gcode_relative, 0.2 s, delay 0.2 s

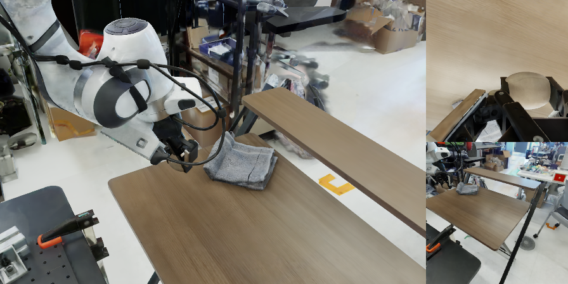R 565 212 107, 26 11 -96, -36 93 1, 46. Camera 288 -429 625, 41 72 -55, 87 -49 0

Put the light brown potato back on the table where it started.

G91 G1 X-14.4 Y4.3 Z-13.1 A-0.1 B0.4 C1.0 S5.0
